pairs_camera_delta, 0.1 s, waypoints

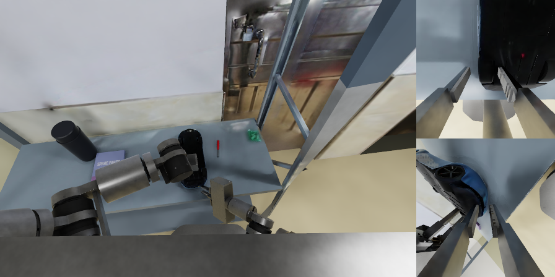R -17 209 805, -61 -10 79, 9 98 19, 16. L -111 141 818, 0 41 91, 99 -12 6, 39. Base. Camera 828, -1 -55 -83

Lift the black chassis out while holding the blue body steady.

R: position x=+1 y=+0 z=+0 rotation rx=-0.3 ry=+0.0 rz=+0.3 grip=-1 | L: position x=+0 y=+2 z=+4 rotation rx=+0.0 ry=-0.1 rz=+0.1 grip=-39 | base forward=+0 left=+0 turn_left=+0.0
